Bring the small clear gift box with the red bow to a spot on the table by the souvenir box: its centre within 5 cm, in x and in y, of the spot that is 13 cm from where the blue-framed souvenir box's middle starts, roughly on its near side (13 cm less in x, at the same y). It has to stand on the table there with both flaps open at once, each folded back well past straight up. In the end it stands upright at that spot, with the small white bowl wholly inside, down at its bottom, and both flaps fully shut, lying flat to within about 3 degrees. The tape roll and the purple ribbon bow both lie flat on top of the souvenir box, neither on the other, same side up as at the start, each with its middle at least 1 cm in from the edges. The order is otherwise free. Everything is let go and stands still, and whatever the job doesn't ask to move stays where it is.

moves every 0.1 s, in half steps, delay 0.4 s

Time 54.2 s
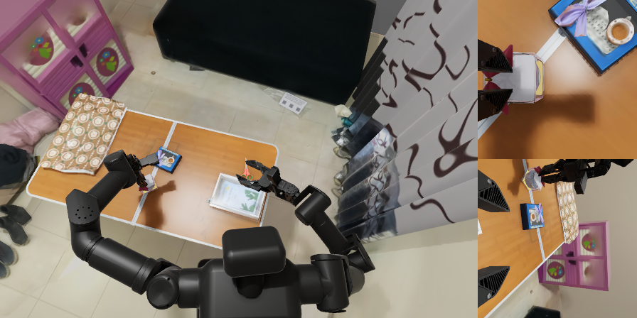C567 R504769356422532554558501582069e603764253 L385811354500600500543500410023e385702281

L481418493509500485536
L481434495506500487524
L484452497506500491514
L492476501505500495505
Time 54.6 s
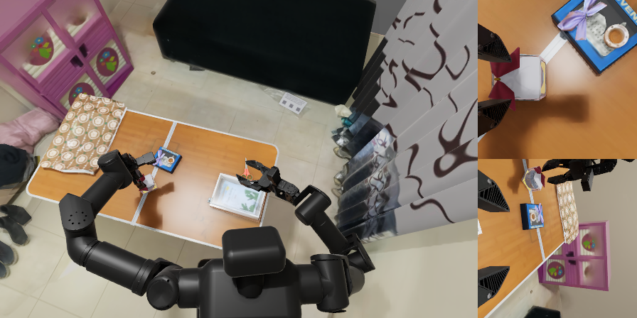C567 R504769356422532554558501582069e603764253 L384803353505600502543500410061e383700276

L498492502
L504498503
L504498503
L502498502
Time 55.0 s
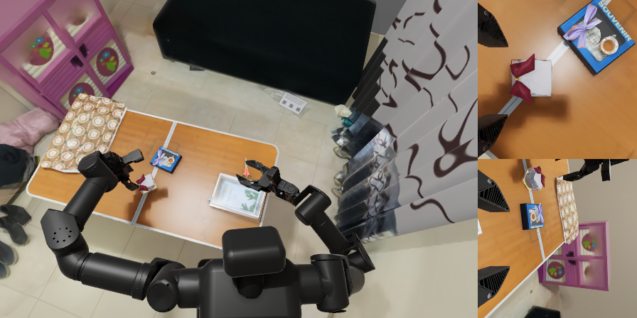C567 R504769356422532554558501582069e603764253 L380793351512599506543500410085e379699269

L502498502
L502498502
L502498502
L502498502
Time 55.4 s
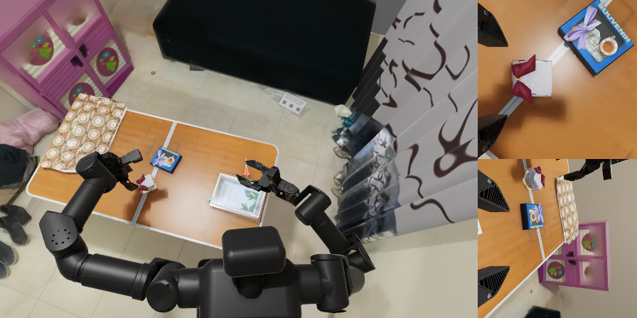C567 R504769356422532554558501582069e603764253 L381793351512599506543500410085e379699268

hold
hold
hold
hold
